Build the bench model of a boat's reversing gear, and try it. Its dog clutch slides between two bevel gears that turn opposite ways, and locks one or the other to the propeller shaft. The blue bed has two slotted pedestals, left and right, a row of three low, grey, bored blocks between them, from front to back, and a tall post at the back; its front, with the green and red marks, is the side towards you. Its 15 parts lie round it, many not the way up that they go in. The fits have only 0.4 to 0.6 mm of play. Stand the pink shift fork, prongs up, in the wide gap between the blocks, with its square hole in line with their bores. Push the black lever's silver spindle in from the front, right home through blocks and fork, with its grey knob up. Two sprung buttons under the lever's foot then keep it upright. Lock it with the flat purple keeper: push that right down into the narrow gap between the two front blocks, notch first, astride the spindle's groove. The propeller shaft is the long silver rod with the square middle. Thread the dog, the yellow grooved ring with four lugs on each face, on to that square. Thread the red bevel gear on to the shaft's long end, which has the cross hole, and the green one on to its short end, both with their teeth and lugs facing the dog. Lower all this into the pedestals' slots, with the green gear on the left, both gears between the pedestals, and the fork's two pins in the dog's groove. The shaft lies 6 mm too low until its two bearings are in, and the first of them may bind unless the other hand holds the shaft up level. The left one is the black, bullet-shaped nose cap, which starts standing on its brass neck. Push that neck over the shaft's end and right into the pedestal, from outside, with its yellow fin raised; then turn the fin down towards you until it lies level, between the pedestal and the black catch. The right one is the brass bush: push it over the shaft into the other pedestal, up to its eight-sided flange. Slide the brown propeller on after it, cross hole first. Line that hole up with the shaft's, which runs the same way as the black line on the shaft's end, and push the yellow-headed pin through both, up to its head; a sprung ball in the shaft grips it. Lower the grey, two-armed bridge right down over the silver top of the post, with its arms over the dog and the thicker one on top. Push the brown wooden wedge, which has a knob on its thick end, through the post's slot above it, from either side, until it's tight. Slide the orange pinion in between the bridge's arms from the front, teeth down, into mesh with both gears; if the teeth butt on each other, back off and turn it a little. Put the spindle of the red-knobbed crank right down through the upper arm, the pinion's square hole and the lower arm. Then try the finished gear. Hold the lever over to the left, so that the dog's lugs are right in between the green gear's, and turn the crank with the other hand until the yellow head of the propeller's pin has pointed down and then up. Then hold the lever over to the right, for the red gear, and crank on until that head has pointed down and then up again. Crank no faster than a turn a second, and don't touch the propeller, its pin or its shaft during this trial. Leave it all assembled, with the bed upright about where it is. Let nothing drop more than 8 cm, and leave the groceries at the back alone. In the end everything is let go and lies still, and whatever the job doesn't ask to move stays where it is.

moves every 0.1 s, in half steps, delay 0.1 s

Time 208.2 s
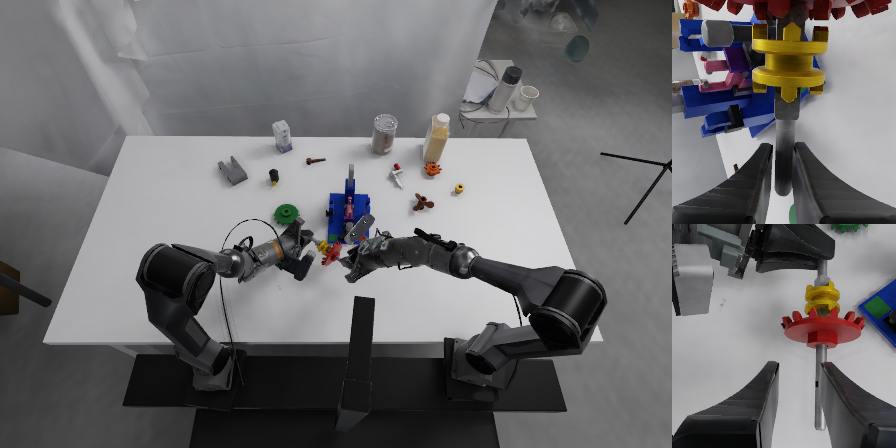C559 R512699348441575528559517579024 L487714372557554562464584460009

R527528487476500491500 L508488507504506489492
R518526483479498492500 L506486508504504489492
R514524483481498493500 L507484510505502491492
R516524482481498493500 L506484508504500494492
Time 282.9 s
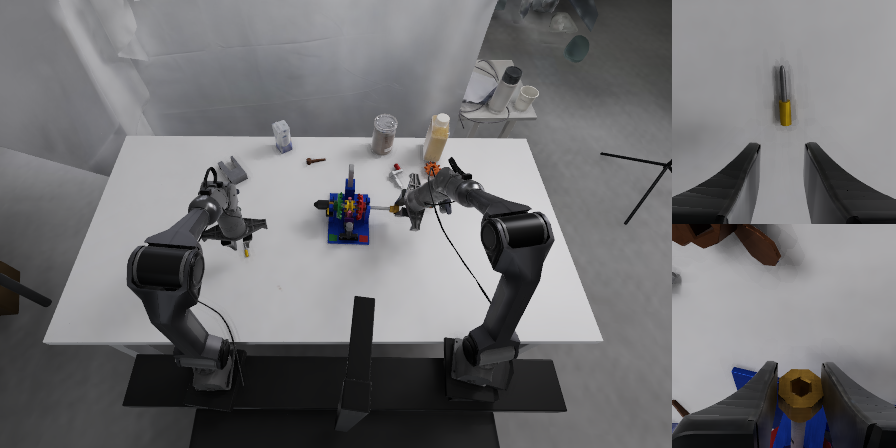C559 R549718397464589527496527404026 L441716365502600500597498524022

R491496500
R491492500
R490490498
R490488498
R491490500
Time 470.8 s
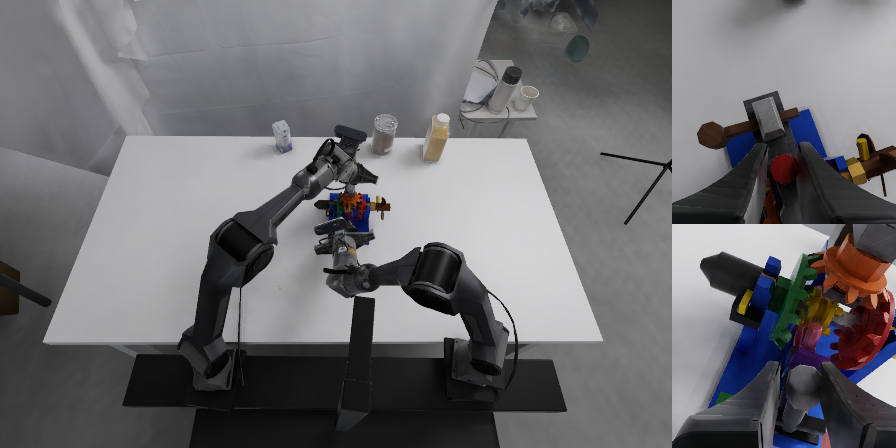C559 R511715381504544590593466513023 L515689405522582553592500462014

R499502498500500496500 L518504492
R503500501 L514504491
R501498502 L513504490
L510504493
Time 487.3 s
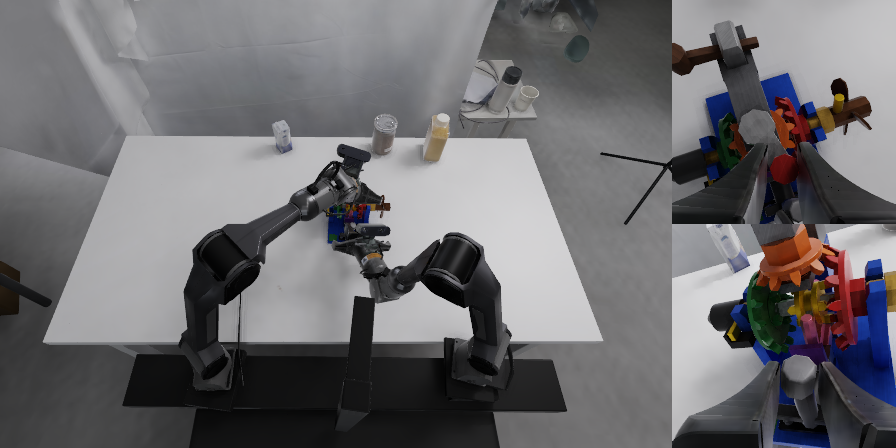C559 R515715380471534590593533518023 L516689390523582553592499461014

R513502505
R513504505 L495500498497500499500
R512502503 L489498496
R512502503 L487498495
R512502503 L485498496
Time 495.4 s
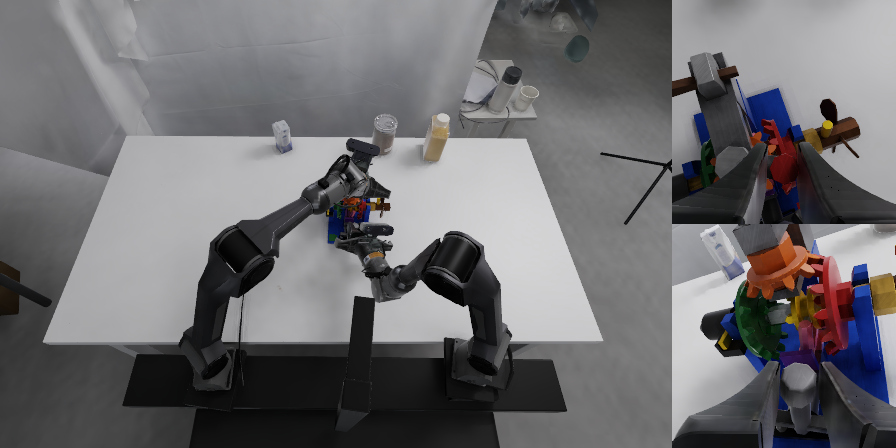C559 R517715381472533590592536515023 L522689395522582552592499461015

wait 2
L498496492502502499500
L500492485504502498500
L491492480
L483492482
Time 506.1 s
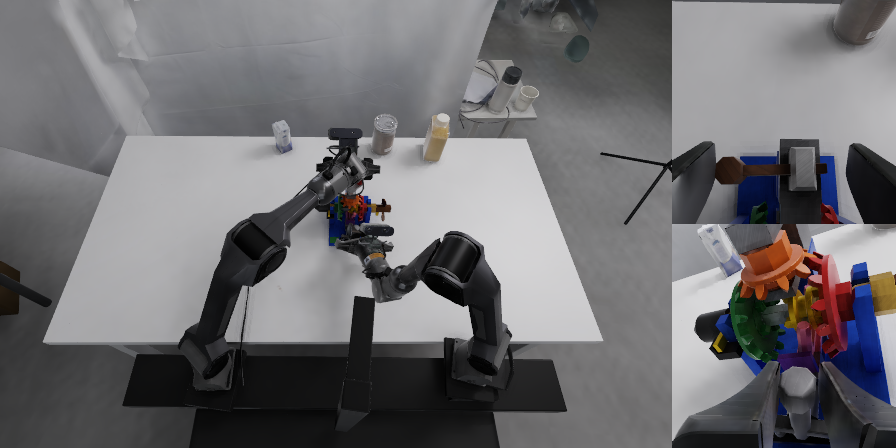C559 R517716381472534590592535515023 L512691412504576565600498496072

L495502498
L496502500
L496502500
hold
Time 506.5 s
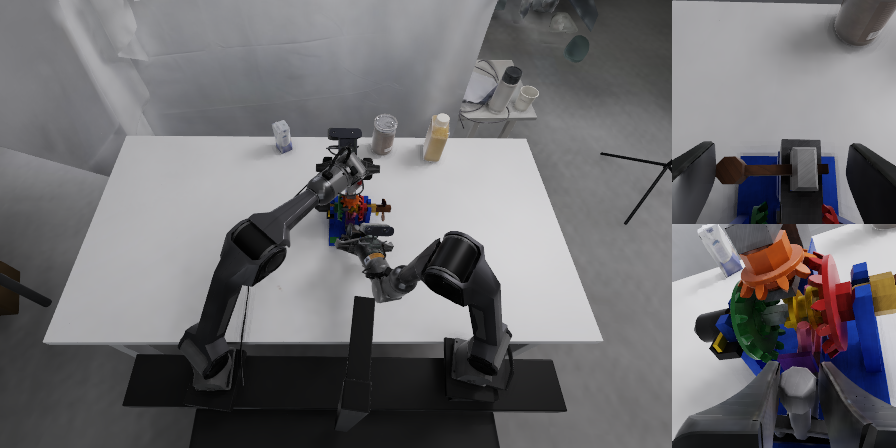C559 R517716381472534590592535515023 L512691412504576565600498496072

L493504503497500503500
L487506506498498505500
L487504506498498505500
L485506505496498506500
L485508505496498506500
L493508503498498505495
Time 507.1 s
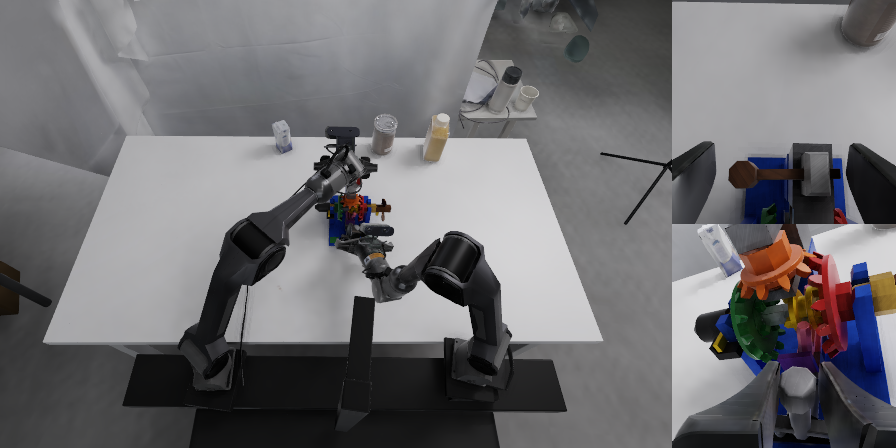C559 R517716381472534590592535515023 L509691412502577564600500497072

L503506501499500503495
L509506500500500500494
L510506502500502500494
L507506501500500500494
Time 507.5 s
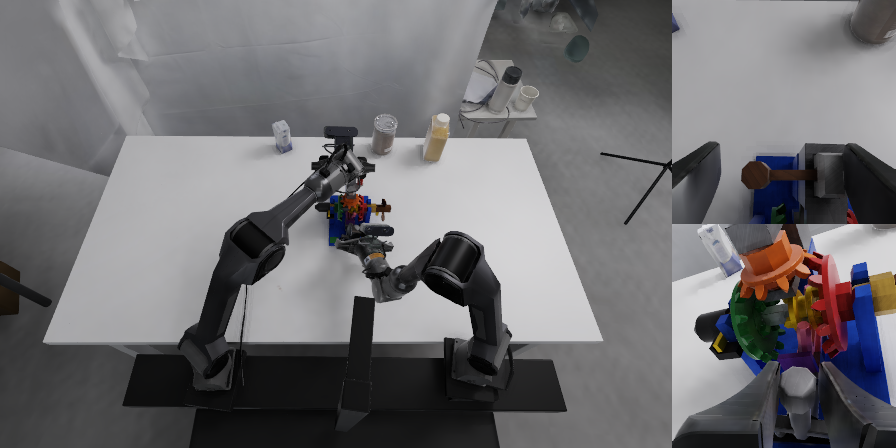C559 R517716381472534590592535515023 L508691412501577564600501498065

L505506502500500500494
L503504501500500500494
L501504502498500501494
L498504501498500501494
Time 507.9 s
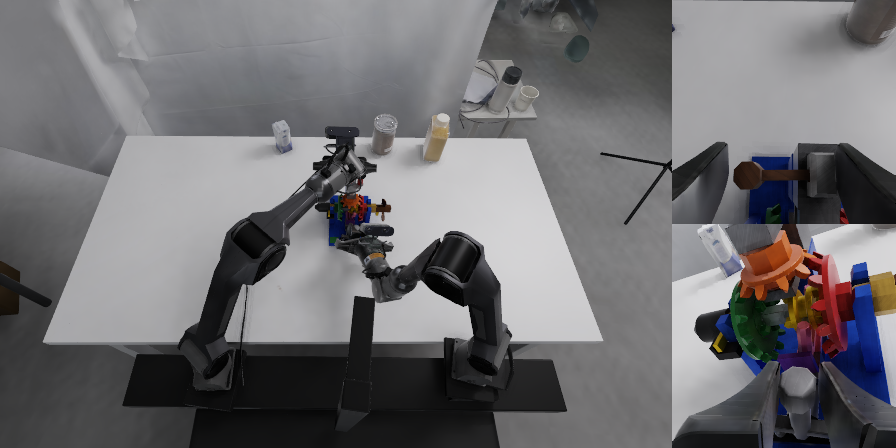C559 R517716381472534590592535515023 L509691412501577564600501497057

L496504502499500503494
L496504500499498503494
L494504501499498503494
L492504502498498501494
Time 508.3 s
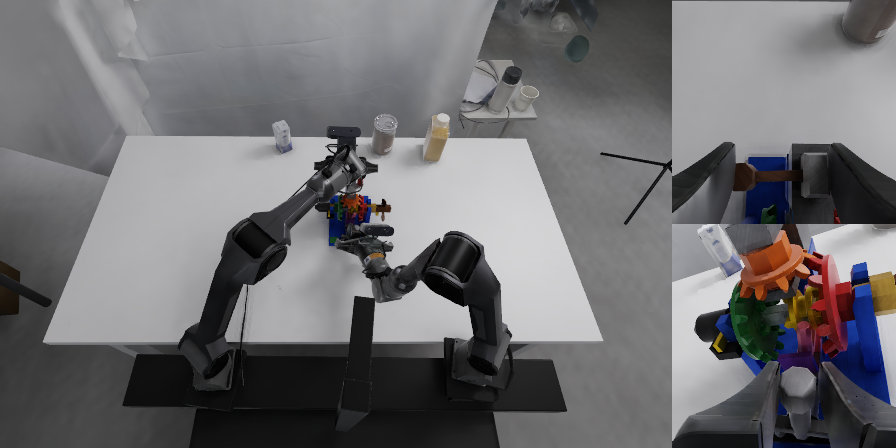C559 R517716381472534590592535515023 L510691412502577564600501496049

L491504500499498503494
L489504501499498503494
L487504500498496501494
L487504500499496503494
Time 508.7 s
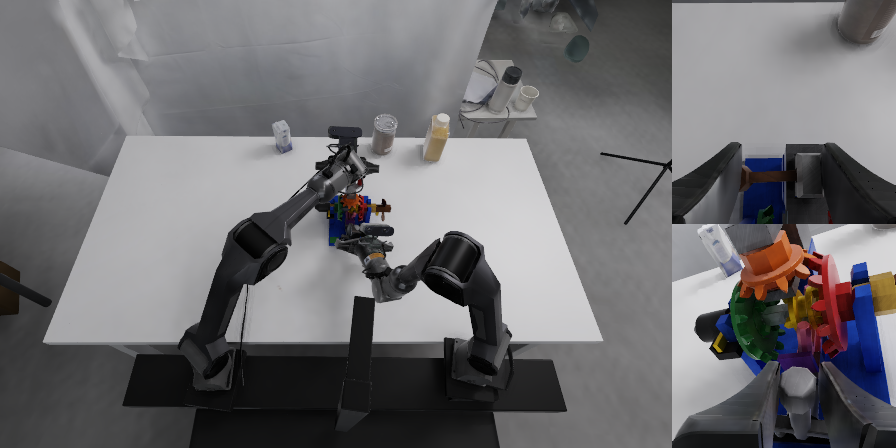C559 R517716381472534590592535515023 L511691412503577564600500495042

L485504500497496503494
L482504499497496503494
L480504500497496503494
L478504501497494503494
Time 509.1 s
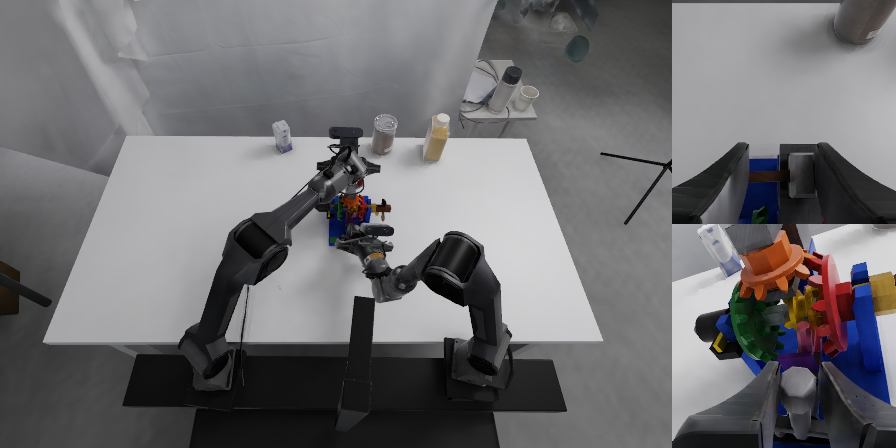C559 R517716381472534590592535515023 L512691412504576564600499495034

L476504500497494503494
L476504500496494506494
L474504501496494506494
L471504500496494506494
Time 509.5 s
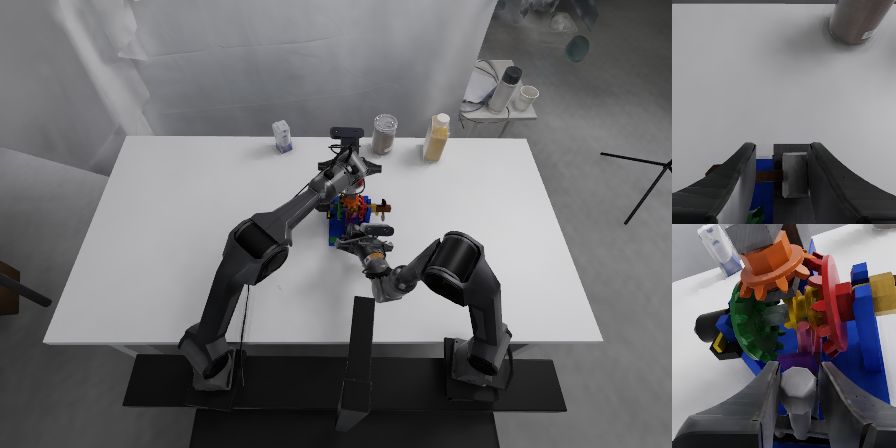C559 R517716381472534590592535515023 L513691412505576565600499494026

L470504501496492506494
L468504502496492506494
L467504500496492506494
L465504501496492506494
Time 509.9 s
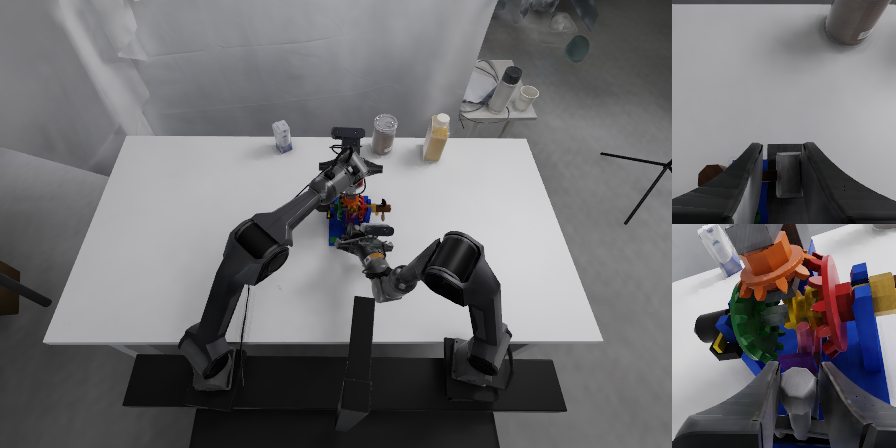C559 R517716381472534590592535515023 L514691412506576565600498493018

L465506501494492507494
L463506502494492507494
L461506501494490507495
L461504501495490509495
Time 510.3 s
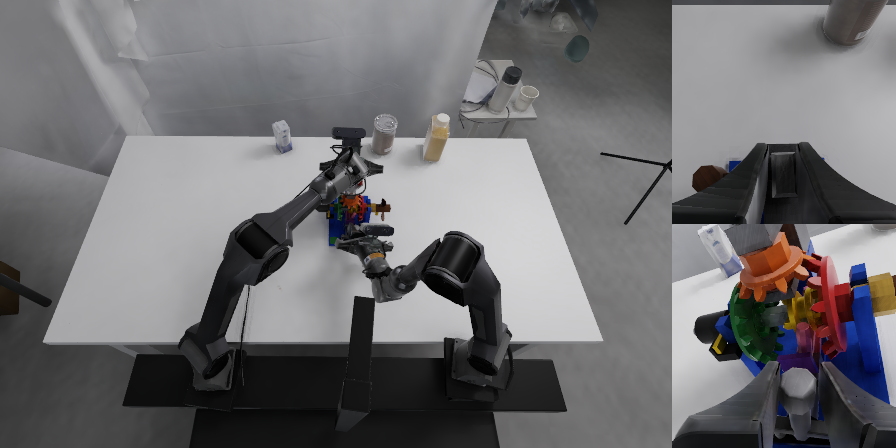C559 R517716381472533590592535515023 L515691412506576565600498493014

L461506501494490507495
L461506501494490507507
L461506501495490509500
L466502498496492506500
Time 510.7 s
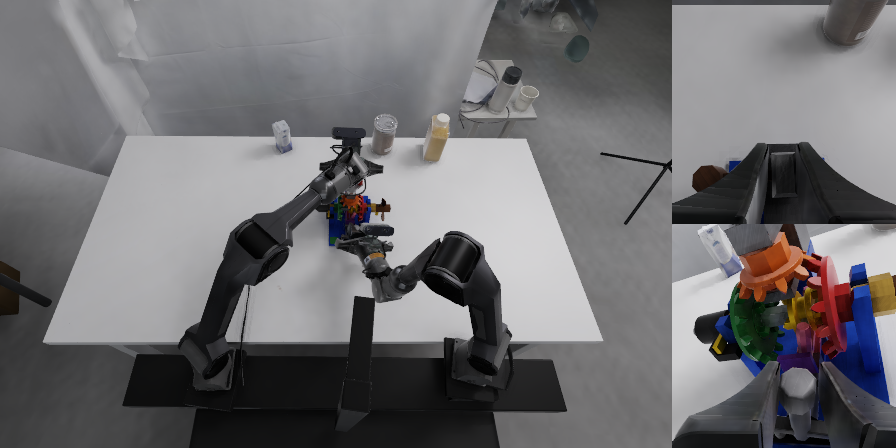C559 R517716381472533590592535515023 L515691412506576565600498493014

L470500496495492504500
L468502497496492506500
L468502497496492506500
L468502497496492506500
L468502497496492506500
L468502497496492506500
L468500497496492506500
L468502497496492506500
L468502497496492506500
L468502497496492506490
L468502497496492506490
L468500497496492506490
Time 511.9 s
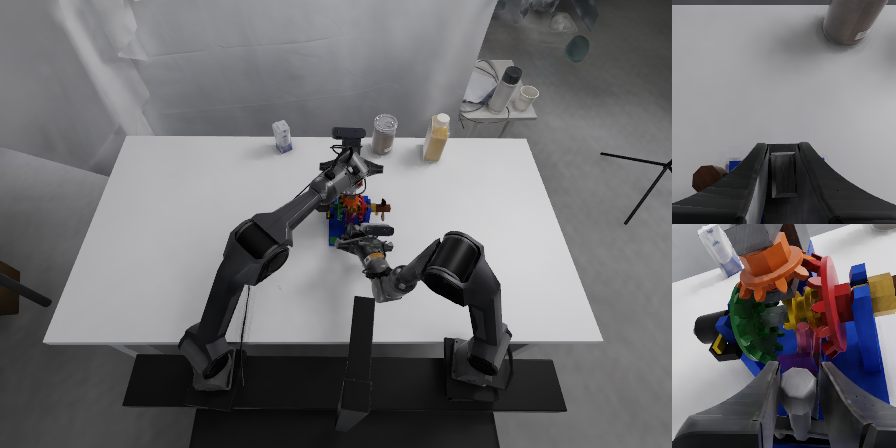C559 R517716381472533590592535515023 L515691412506576565600498493014

L468500497496492506490
L468502497496492506490
L468502497496492506514
L468502497496492506513
L471500498496492506509
L481500498497496503500
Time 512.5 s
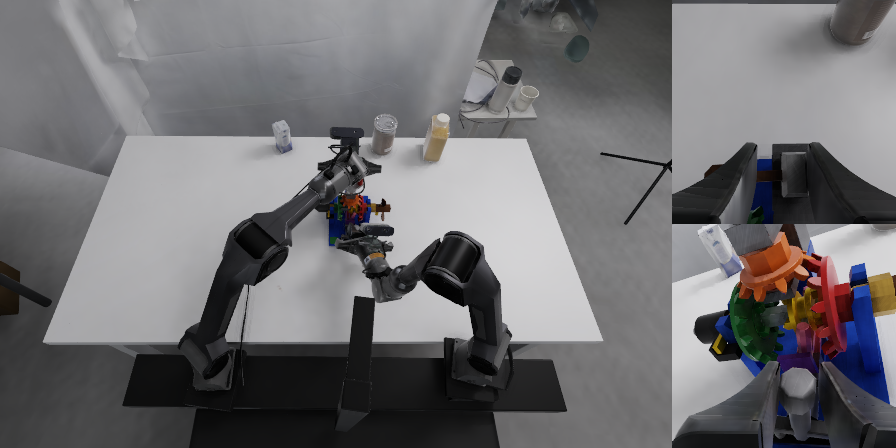C559 R517716381472533590592535515023 L513691412505576565600499494026

L481500498497496503500
L481500498497496503500
L501494497499500498500
L522488499499504494500
L514476498500504491540
L510464498502504486540
L507464497504502474540
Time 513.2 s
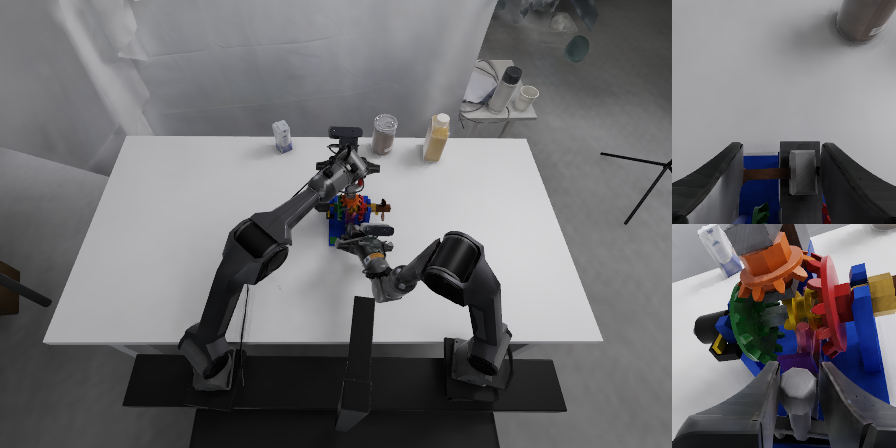C559 R517716381472533590592535515023 L511691412503578563600499496061

L506468495502500466521
L513472499506500464508
L521476502507502468500
L528482503511504475500
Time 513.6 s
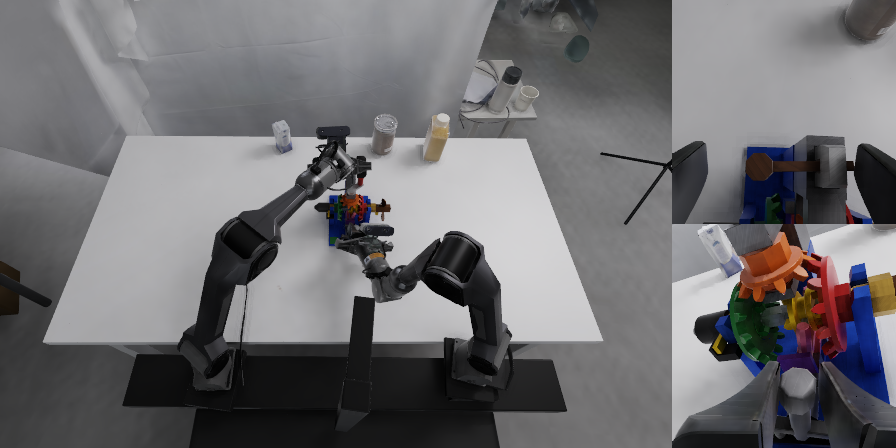C559 R517716381472533590592535515023 L507691411508579560600491499082

L533484505511506482500
L534484506511506486500
L531482505512506488500
L531488505511508491500
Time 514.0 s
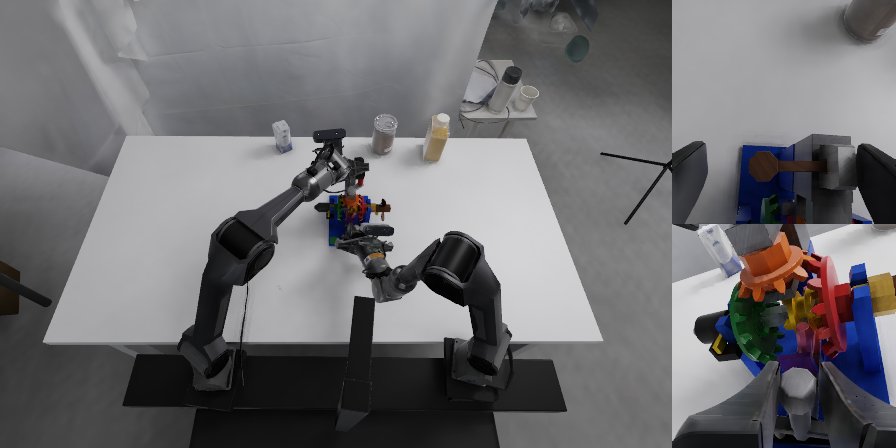C559 R517716381472533590592535515023 L507693411510579561599487500082

L532492503509508491500
L533488500507508492500
L532488498507508492500
L532488498507508492500
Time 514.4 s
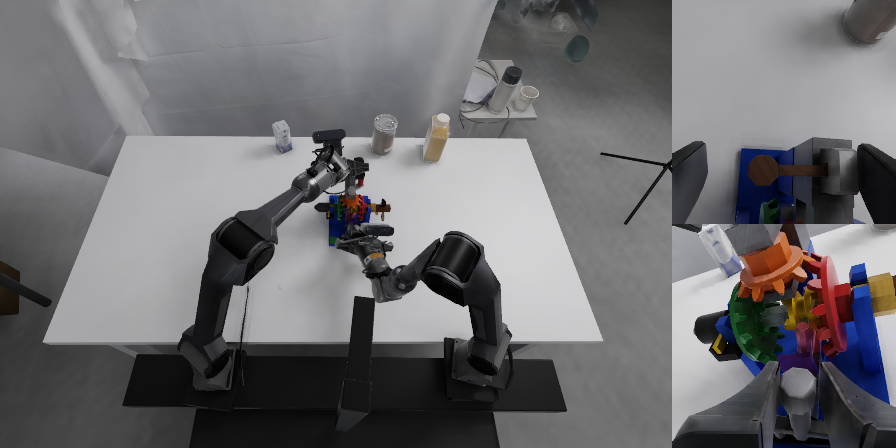C559 R517716381472533590592535515023 L507694412511578561599486501082

L530488499507508492500
L530488499506508493500
L530486499506508493500
L528486498506506493500
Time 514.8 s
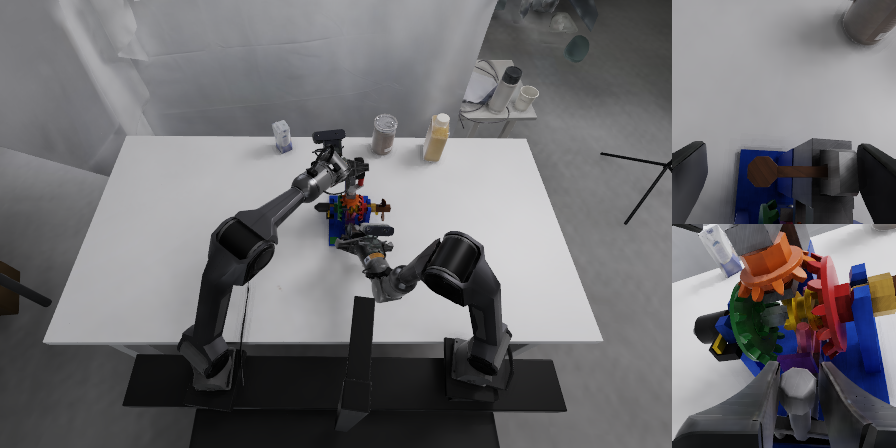C559 R517716381472533590592535515023 L507694412511578562599486500082

L524488500506506493500
L517490499504504494500
L507494501
L502494499
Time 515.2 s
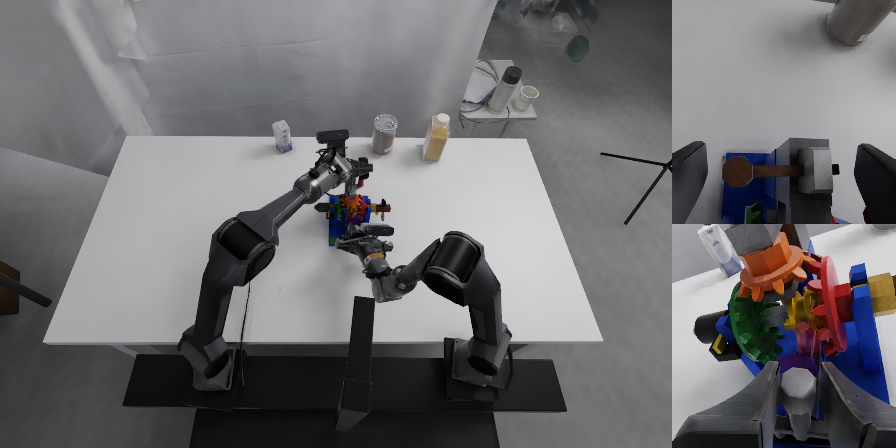C559 R517716381472533590592535515023 L510693412515576563599484497082

L500494500
L500496500
L500496500
L500496500
L500496500
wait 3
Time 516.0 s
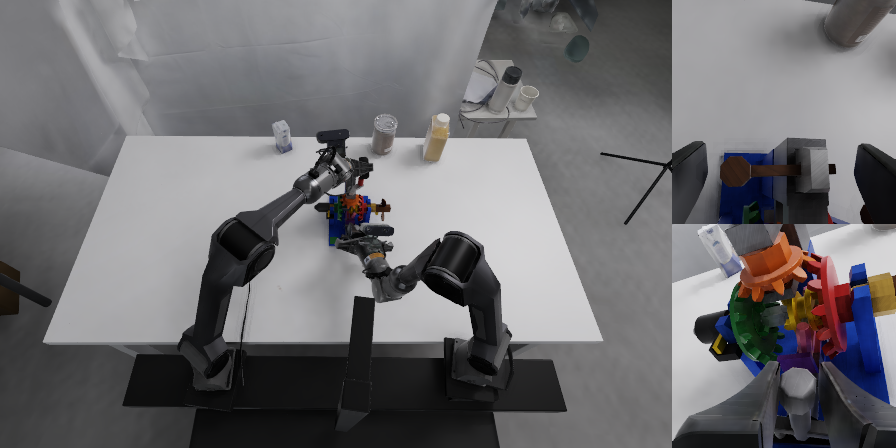C559 R517716381472533590592535515023 L510692412515576563598483497082

hold
L500500500500500500495
L500500500500500500495
L500500500500500500494
L498500501500500500494
L500500500500500500494
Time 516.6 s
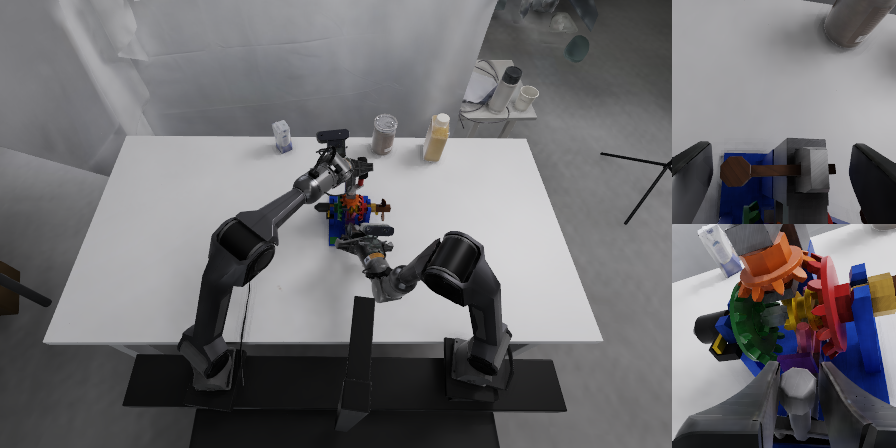C559 R517716381472533590592535515023 L510692412515576563598483497073

L500500500500500500494
L498500501500500500494
L498500501500500500494
L500500500500500500494
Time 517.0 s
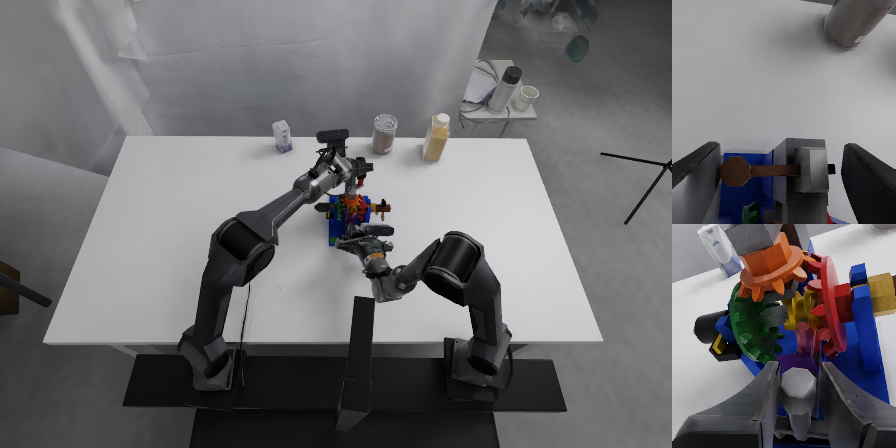C559 R517716381472533590592535515023 L510692412515576563598483497065

L500500500500500500494
L500500500500500500494
L502500499500500500494
L502500499500500500494
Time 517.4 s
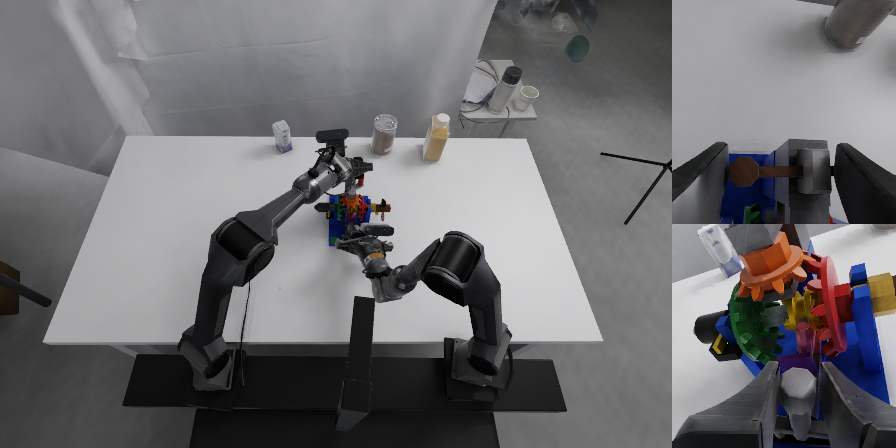C559 R517716381472533590592535515023 L510692412515576563598483497057

L502500499500500500494
L504500498500500500494
L504500498498500501494
L504502498498500501494
